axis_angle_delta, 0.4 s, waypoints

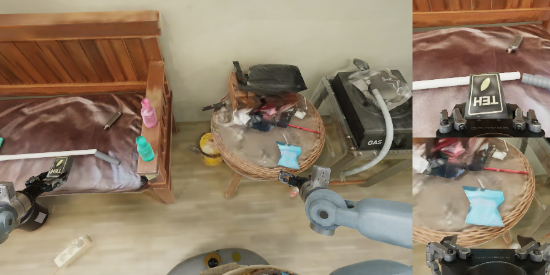R 346 -366 115, 57 -24 -79, -39 -92 0, 101. L 575 526 67, 74 -22 -64, -28 -96 0, 66. Camera 120 27 939, 48 -11 -87, -23 -97 0

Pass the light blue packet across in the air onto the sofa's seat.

right position: 2.3 -0.9 -2.9; gripper: 10.1
left position: -0.1 0.0 -1.9; gripper: 2.5
